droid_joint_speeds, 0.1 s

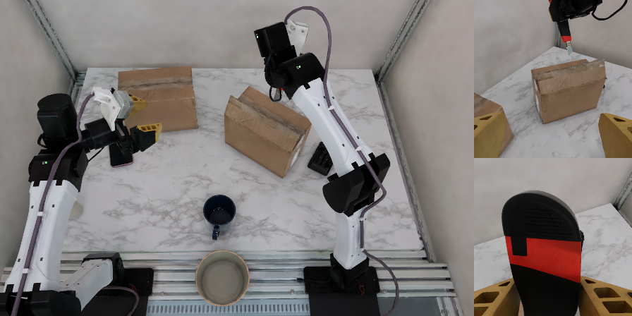R joints 30 115 130 -59 39 30, 490 -155 341, 79 -29 -54, -33 -94 2, 39. L joints 4 61 61 -21 57 18, 293 177 361, 54 -82 -18, -84 -55 0, 67. Camera -157 6 973, 49 -3 -87, -1 -100 3

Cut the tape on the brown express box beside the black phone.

[0.03, -0.03, -0.04, -0.07, 0.06, 0.06, 1.00, 0.00, 0.00, 0.00, 0.00, 0.00, 0.00, 0.29]
